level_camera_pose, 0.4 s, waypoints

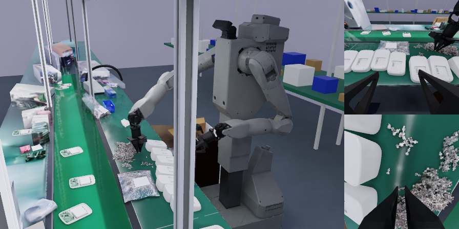R -205 844 1662, 10 99 -9, -86 4 -50, 15. L 94 744 1503, -87 36 -33, -36 1 93, 89. Camera 883, 0 34 94, 100 0 0
R449711666510599491414504450015 L523686626413536467464501593089

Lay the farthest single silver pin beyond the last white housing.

R449711680514599493411509456009 L523685626
